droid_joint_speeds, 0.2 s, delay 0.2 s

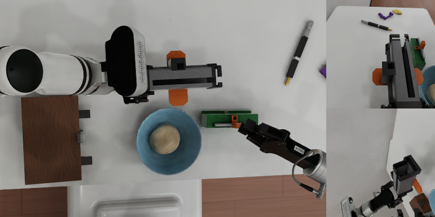R joints -14 98 70 73 -48 63 -18, 264 -110 211, 46 86 -20, -31 -6 -95, 23. L joints -43 -86 136 59 -117 -52 85, 355 81 147, 4 -65 -76, -100 -7 1, 44. Camera 303 205 854, 0 -22 -98, 1 -98 22

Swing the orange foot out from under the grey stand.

[-0.01, 0.04, 0.03, -0.04, -0.01, 0.04, -0.06, 0.59, 0.03, -0.45, -0.03, -0.69, -0.02, 0.01, 0.48, 1.00]
